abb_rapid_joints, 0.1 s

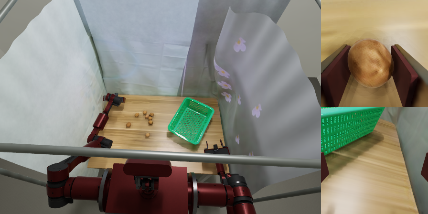R joints 71 -68 -83 -117 16 31 -9, 387 -422 103, 93 0 -37, 10 -96 25, 92. L joints -130 -99 103 -53 6 66 -15, 753 344 24, 47 0 -88, -4 -100 -2, 36. Camera -97 -39 1393, 51 1 -86, 5 -100 2
T_ROB_R: MoveAbsJ [71.0,-68.5,-82.7,-117.4,16.2,30.9,-8.7], vmax, fine, tool0;
T_ROB_R: g_MoveTo 91.6;
T_ROB_L: MoveAbsJ [-129.5,-98.5,103.4,-52.5,5.8,66.0,-15.2], vmax, fine, tool0;
T_ROB_L: g_MoveTo 36.0;

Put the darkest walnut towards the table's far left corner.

T_ROB_L: MoveAbsJ [-131.4,-98.2,102.2,-48.3,5.7,63.3,-15.9], vmax, fine, tool0;
T_ROB_L: g_MoveTo 17.8;
